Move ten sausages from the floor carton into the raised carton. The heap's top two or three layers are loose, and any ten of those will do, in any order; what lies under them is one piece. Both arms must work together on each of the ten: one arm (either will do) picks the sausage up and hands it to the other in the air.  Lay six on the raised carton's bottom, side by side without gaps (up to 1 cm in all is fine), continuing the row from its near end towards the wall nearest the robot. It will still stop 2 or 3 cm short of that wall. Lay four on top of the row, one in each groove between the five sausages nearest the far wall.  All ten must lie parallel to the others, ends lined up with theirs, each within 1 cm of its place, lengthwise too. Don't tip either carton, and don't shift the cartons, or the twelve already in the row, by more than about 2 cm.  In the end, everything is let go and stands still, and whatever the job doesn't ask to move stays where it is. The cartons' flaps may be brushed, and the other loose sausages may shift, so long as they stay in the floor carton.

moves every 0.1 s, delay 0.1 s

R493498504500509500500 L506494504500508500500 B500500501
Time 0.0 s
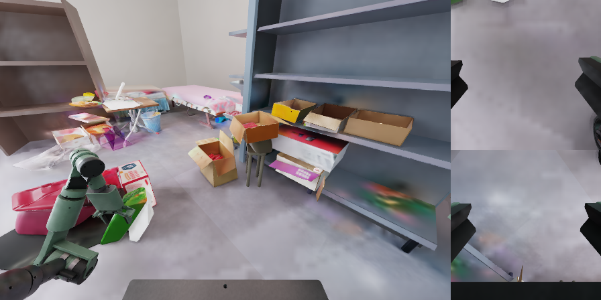C530 R626578303501600500400501501077e688522271 L384653355499600503600501501077e368630312 E500530

R487494509500517500500 L516489508499518499500
R478491515499529501500 L526479514499530498500
R472488520498539502500 L533472518499539497500e491467533
R469488522498541502500 L535470520499542497500e489460535
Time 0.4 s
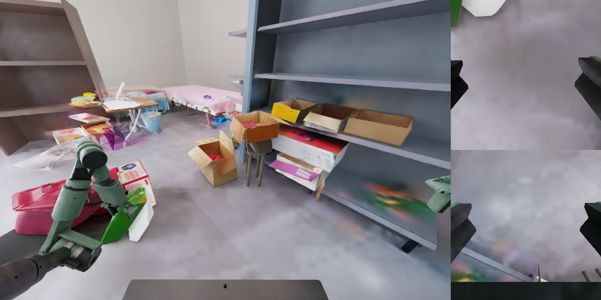C530 R618576308499600498406499535076e683512272 L390647359501600501595499469077e368624319 E500530

R468488522498541501500 L533470520499543498500
R467489522498541501500 L536473517498542498500
R467490522499542502500 L537476514498543498500e506462529
R467491522500542502500 L536480510498543499500e505463525
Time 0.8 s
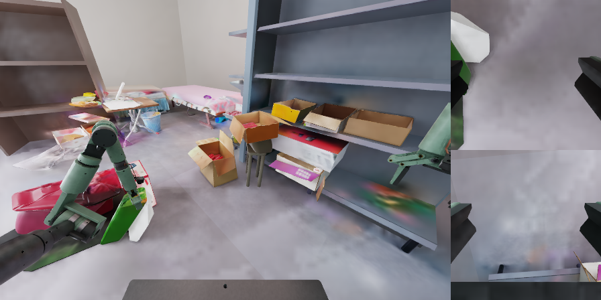C530 R604571317493600497446499584076e671494274 L404635367504600497558495418077e368609332 E500530

R467492522501542502500 L535484507498542500500
R467493523501542502500 L536486503498543500500
R467494523501541502500 L536487500497543500500
R467494522502542502500 L536488496497543500500
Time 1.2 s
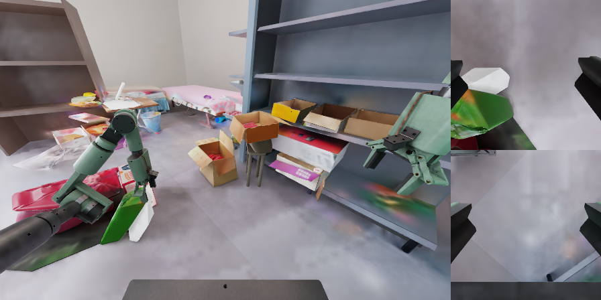C530 R589568326489599503509498600076e657481275 L417628370500600492497492400077e373595341 E500530

R467494522503542501500e461476503 L536489493498543501500e524475514
R467495522503541501500e458478506 L536490488498543502500e525477512
R467495522503541501500 L535489485498543502500
R467495522503541500500 L535490480498542502500
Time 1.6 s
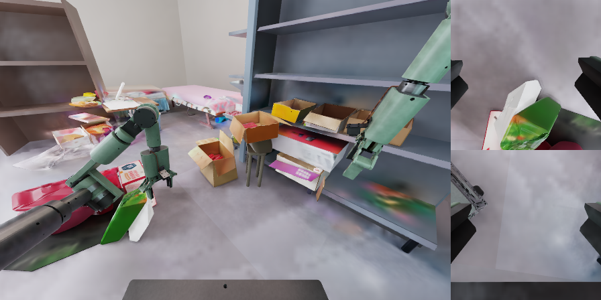C530 R575566335490599512568497574076e640470276 L430623367493599490438488422077e383586347 E500530

R467495522503542499500e441482507 L535491478499543502500
R468496522504541498500e440488512 L536491474499544502500
R467497522504540498500 L536491471499543502500
R467496522503541498500 L535492468500543503500e531483502
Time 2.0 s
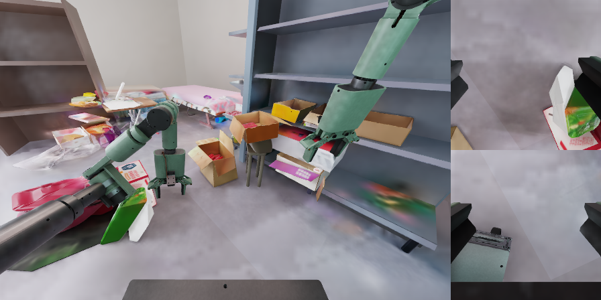C530 R561564345501598520598496517076e614463279 L444619358485599496405485474077e397580349 E500530

R467496522503542497500e430503517 L534493466501543503500e530482501
R467497521503542496500e433511524 L533493465501543502500
R467498520502540497500 L533493465501541502500
R467498519502540497500 L526495473500531502500
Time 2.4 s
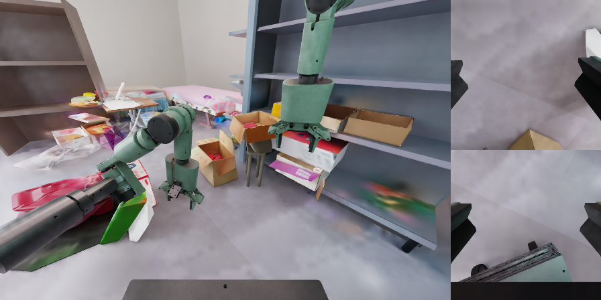C530 R546563354516597518589494454076e585465286 L458615345483598507408481535077e409574349 E500530

R468498519502540496500 L518497480500521502500e516485499
R476499514501529497500 L509500489500511501500e504486501
R484500509500519497500 L504500495500504500500
R493499504500510498500 L501501497
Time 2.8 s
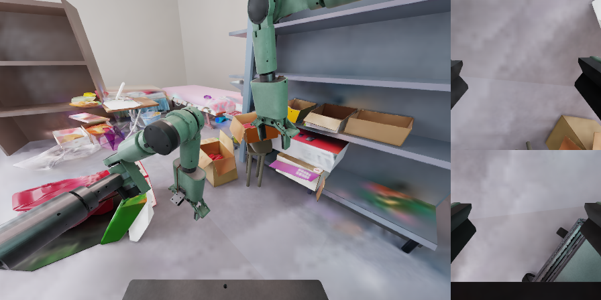C530 R534562361526596509555493417076e566475299 L464614339484598512420480557077e415570348 E500530

Re501504506 L501502497
Re505500502 L501502497
R501498500 L501502497
R501498500 L501501498
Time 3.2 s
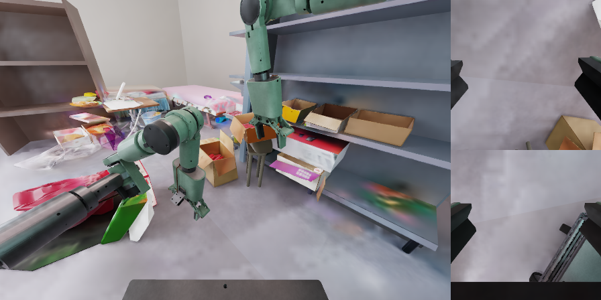C530 R533562362527596507550492414076e564478303 L464614339484598512420480557077e415570348 E500530

R501498500
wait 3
E525610
E525610
E510568
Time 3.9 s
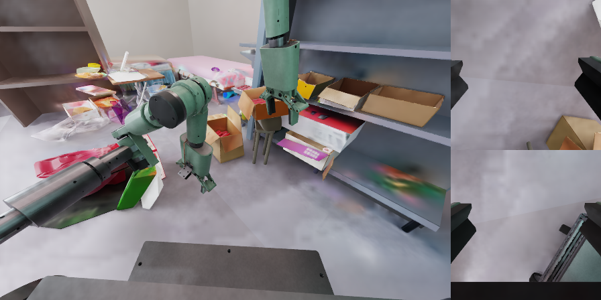C539 R539554355528596506546492411076e567469294 L469606336484598513424480562077e421561348 E503540

E501517
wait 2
B505502499
B509504497
B514506496
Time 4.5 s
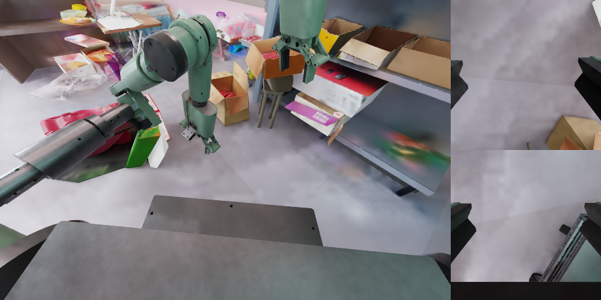C552 R549554353528596504542492410076e574469292 L478605337485598513427480565077e430561351 E505552

B517507495
B519508494
B519508494
B519508494
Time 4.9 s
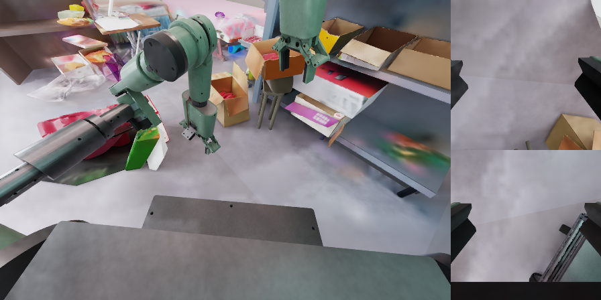C552 R549552353528596504542492409076e574468291 L477604337485598513427480565077e430560351 E505552

B519508494
B519507494
B518507494
B518507494
